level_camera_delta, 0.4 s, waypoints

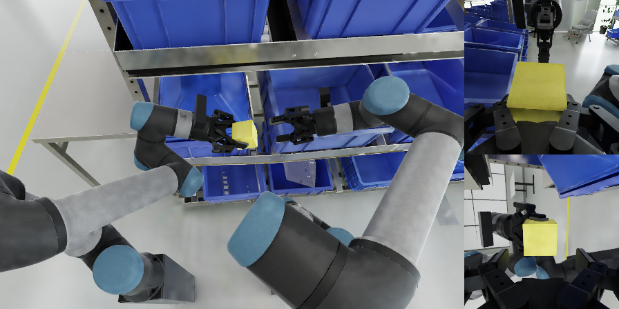R 118 591 424, -94 33 2, 33 94 1, 85. L 25 620 429, 93 37 3, 3 -1 -100, 53. Camera 964, -1 86 51, 100 1 0

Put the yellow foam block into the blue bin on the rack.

R500499501500500501500 L509499501501500499460
